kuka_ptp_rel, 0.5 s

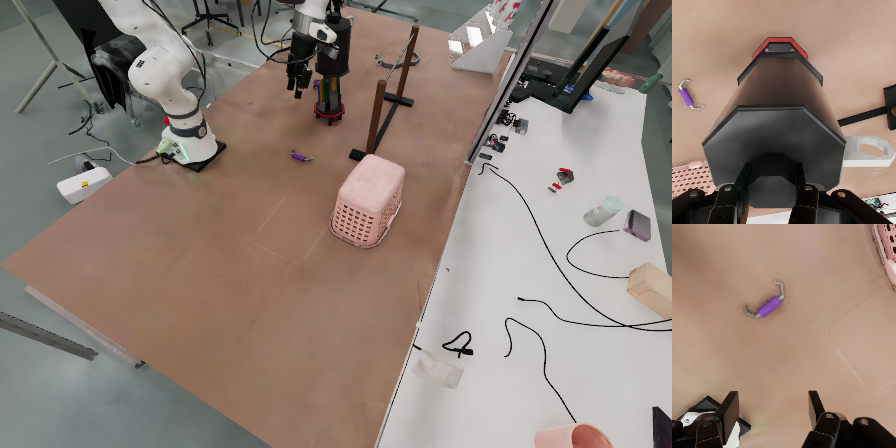R joints 14 -16 19 -134 -7 103 -18, 348 -351 291, -10 -31 -95, 79 -60 11, 63. L joints -53 7 -14 -99 19 116 123, 335 -40 410, 32 -9 -94, 27 96 0, 37. Camera 861 -1149 871, -22 54 -81, 89 44 6

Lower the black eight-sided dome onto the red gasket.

R: GRIP(62.5)
L: PTP_REL {A1 -0.01, A2 0.71, A3 -0.11, A4 0.84, A5 -0.03, A6 -0.16, A7 0.53}
L: GRIP(0.0)
